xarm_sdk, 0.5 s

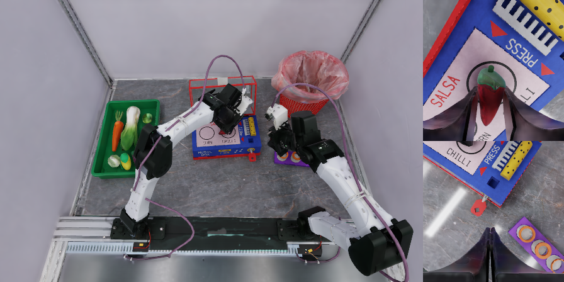R 265 -174 190, 59 48 -64, 63 -78 0, 0. L 378 -31 100, 31 -35 -88, -75 -66 0, 29. Camera -159 7 949, 49 3 -87, 1 -100 -3
right.set_servo_cartesian([265.2, -173.7, 189.6, -179.9, -49.9, 38.9])
right.set_gripper_position(0)
left.set_servo_cartesian([378.0, -31.4, 100.4, 180.0, -28.1, -48.7])
left.set_gripper_position(299)

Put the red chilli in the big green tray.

right.set_servo_cartesian([265.1, -173.8, 189.4, -179.9, -49.9, 38.9])
left.set_servo_cartesian([376.8, -28.8, 156.3, 180.0, -28.2, -47.8])
left.set_gripper_position(127)
